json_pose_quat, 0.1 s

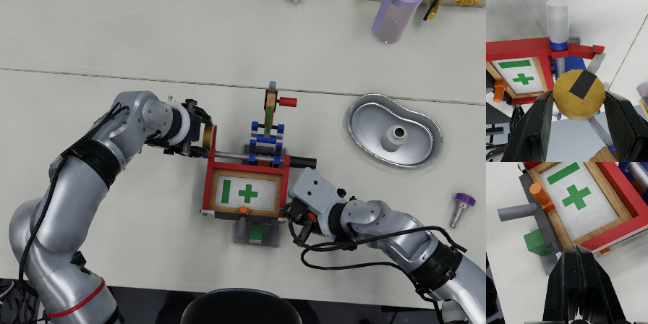R 243 -58 86, 22 70 -67, 87 -46 -19, 0. L 343 74 143, 14 -45 -88, 98 -6 19, 41. Camera 68 2 925, 29 1 -96, 5 -100 0
{"right": {"position": [0.243, -0.058, 0.086], "rotation": [0.278, -0.802, -0.441, -0.292], "gripper": 0.000}, "left": {"position": [0.343, 0.074, 0.143], "rotation": [0.222, 0.720, 0.649, -0.102], "gripper": 0.041}}

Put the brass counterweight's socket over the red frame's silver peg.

{"right": {"position": [0.243, -0.060, 0.083], "rotation": [0.272, -0.805, -0.441, -0.290]}, "left": {"position": [0.346, 0.074, 0.139], "rotation": [0.227, 0.715, 0.653, -0.109], "gripper": 0.000}}
